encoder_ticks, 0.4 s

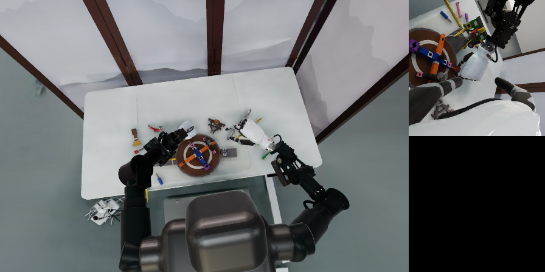R joints 29 -34 46 82 -91 -19 35, 415 -102 264, 9 89 -44, 46 36 81, 41, tips -32 126 186, -37 181 193, -34 130 137, -57 133 135, -75 133 133. L joints -83 2 32 -46 87 -7 -6, 500 90 34, -13 21 -97, 49 -84 -25, 28, tips 48 128 182, 54 171 190, 48 129 136, 70 130 131, 89 132 128. Camera 40 19 1244, 36 -2 -93, -8 -100 -2
2381,1660,2569,2977,1014,1834,2441,41,-32,126,186,-37,181,193,-34,130,137,-57,133,135,-75,133,133,1105,2070,2412,1523,3033,1968,1981,28,48,128,182,54,171,190,48,129,136,70,130,131,89,132,128

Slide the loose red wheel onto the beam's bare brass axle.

2381,1660,2569,2977,1014,1834,2441,46,-32,126,186,-37,180,193,-34,130,137,-57,133,135,-75,133,133,1109,2079,2387,1505,3054,1960,1995,0,48,127,182,54,171,190,48,129,136,69,130,131,89,132,128
